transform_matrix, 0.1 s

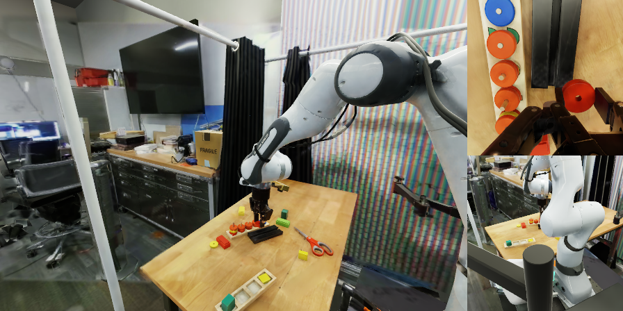R 570 -117 96, 2 3 -100, -96 29 -1, 35. Camera 134 461 563, 69 -68 -23, -70 -71 -1
matrix: -0.289 -0.957 0.018 0.570 -0.957 0.289 0.026 -0.117 -0.031 -0.009 -0.999 0.096; gripper: 0.035

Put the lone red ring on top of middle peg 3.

matrix: -0.287 -0.958 -0.004 0.650 -0.958 0.287 0.000 -0.147 0.001 0.004 -1.000 0.074; gripper: 0.000
